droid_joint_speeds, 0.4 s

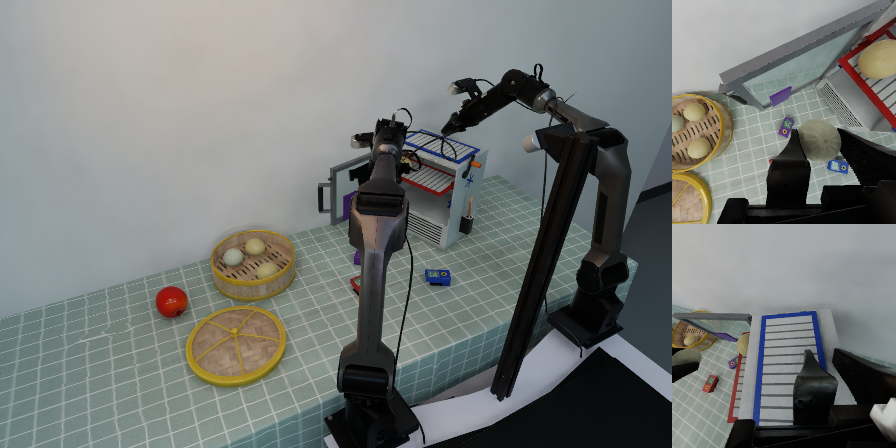R joints -3 107 -109 23 59 -24, 502 -242 304, 63 32 -71, 35 -93 -11, 31. L joints -37 111 -111 9 64 -22, 426 33 235, 47 -17 -87, -29 -96 3, 53. Camera -441 580 841, 73 -37 -58, -45 -89 0

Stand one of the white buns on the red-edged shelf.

[0.00, 0.00, 0.00, 0.00, 0.00, 0.00, 0.68, -0.16, 0.13, -0.24, -0.13, -0.03, 0.36, 0.49]
